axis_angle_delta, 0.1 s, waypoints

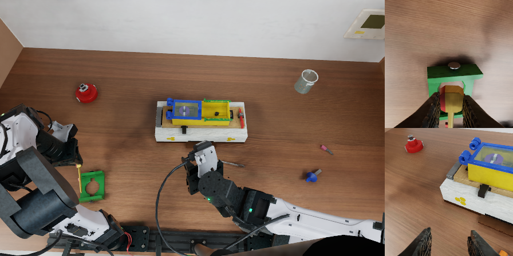R 202 33 180, 74 53 -42, 51 -84 -15, 29. L 211 385 94, -3 -22 -97, 20 -96 21, 18. Camera -32 33 836, 45 0 -89, 3 -100 2

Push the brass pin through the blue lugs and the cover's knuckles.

right position: 1.0 0.6 0.0; rotation: 0.76 0.29 -0.59 1.5; gripper: 3.0
left position: 0.1 -4.0 1.0; rotation: -0.73 -0.57 -0.37 10.7; gripper: 0.1
